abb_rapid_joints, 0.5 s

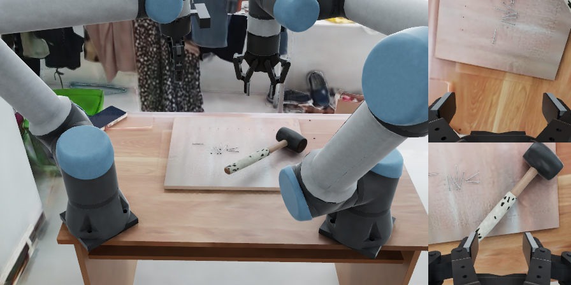R joints -214 -118 126 -98 -90 30, 212 -72 255, 1 0 -100, -13 -99 0, 47. L joints -191 -117 123 -95 -89 20, 275 138 269, 1 2 -100, -98 -21 -2, 85. Camera -791 -2 837, 80 3 -60, 4 -100 0
T_ROB_R: MoveAbsJ [-213.7,-118.5,125.6,-97.5,-89.8,30.3], vmax, fine, tool0;
T_ROB_R: g_MoveTo 46.6;
T_ROB_L: MoveAbsJ [-190.9,-117.4,122.8,-94.8,-88.8,20.3], vmax, fine, tool0;
T_ROB_L: g_MoveTo 84.9;

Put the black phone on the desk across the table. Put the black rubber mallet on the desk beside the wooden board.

T_ROB_R: MoveAbsJ [-230.2,-108.6,143.5,-124.8,-90.0,52.5], vmax, fine, tool0;
T_ROB_R: g_MoveTo 46.3;
T_ROB_L: MoveAbsJ [-159.0,-105.8,131.2,-115.4,-89.3,27.0], vmax, fine, tool0;
